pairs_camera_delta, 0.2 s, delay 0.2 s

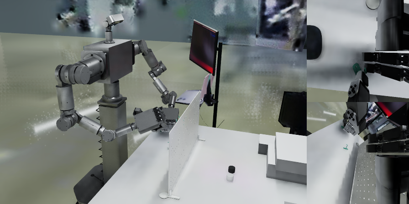R 18 130 1851, 32 47 82, -86 -22 46, 32, tips -108 -50 143, -113 -82 142, -90 -100 143, -51 -80 42, -35 -101 42. L 80 207 2275, -2 76 65, 49 57 -66, 12, tips -109 65 134, -100 78 132, -74 91 131, -46 83 42, -29 104 40. Camera 1015, 0 -94 -34

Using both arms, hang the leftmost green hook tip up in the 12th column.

R: rotation rx=+0.0 ry=-0.1 rz=+0.0 grip=-2 thumb thumb_x=+0 thumb_y=+1 thumb_z=+1 index index_x=+0 index_y=+0 index_z=+0 middle middle_x=+0 middle_y=+0 middle_z=+0 ring ring_x=+0 ring_y=+0 ring_z=-1 little little_x=+0 little_y=+0 little_z=-1 | L: position x=+1 y=-7 z=-2 rotation rx=+0.0 ry=+0.0 rz=+0.1 grip=-2 index index_x=+0 index_y=+0 index_z=+0 middle middle_x=+0 middle_y=+0 middle_z=+0 ring ring_x=+0 ring_y=+0 ring_z=+0 little little_x=+0 little_y=+0 little_z=-1
